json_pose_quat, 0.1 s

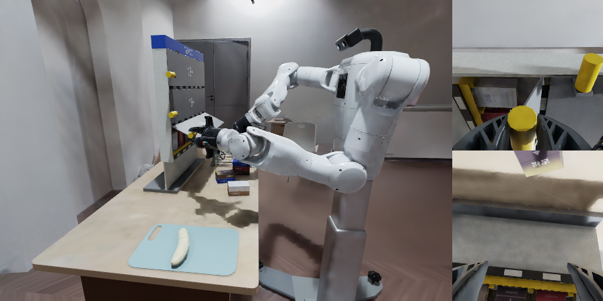R 514 -128 199, 76 -2 -65, -4 100 -8, 66. L 589 92 273, 86 -50 0, 0 0 100, 20. Camera 317 903 447, 17 -95 -27, -98 -17 0
{"right": {"position": [0.514, -0.128, 0.199], "rotation": [0.417, -0.036, 0.908, -0.029], "gripper": 0.066}, "left": {"position": [0.589, 0.092, 0.273], "rotation": [0.613, 0.613, 0.351, 0.354], "gripper": 0.020}}

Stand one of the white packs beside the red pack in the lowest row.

{"right": {"position": [0.494, -0.154, 0.191], "rotation": [0.368, -0.032, 0.929, -0.025]}, "left": {"position": [0.600, 0.093, 0.244], "rotation": [0.611, 0.615, 0.352, 0.353], "gripper": 0.016}}
